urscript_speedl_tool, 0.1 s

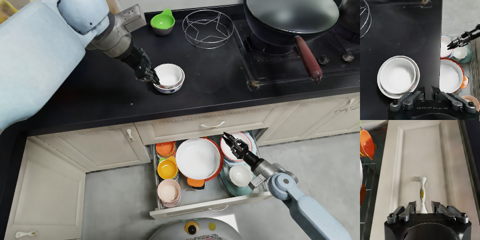R 202 809 367, -61 14 78, -2 -99 17, 31. L -70 483 410, 39 91 18, 23 10 -97, 14. Camera 625, 0 87 49, 100 0 0

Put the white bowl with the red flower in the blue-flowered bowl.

speedl(in_tool([0.000, 0.000, 0.000, 0.00, 0.00, 0.00]), a=5) # right
rq_move(177) # right
speedl(in_tool([-0.004, 0.000, 0.001, 0.00, 0.00, 0.00]), a=5) # left
rq_move(221) # left
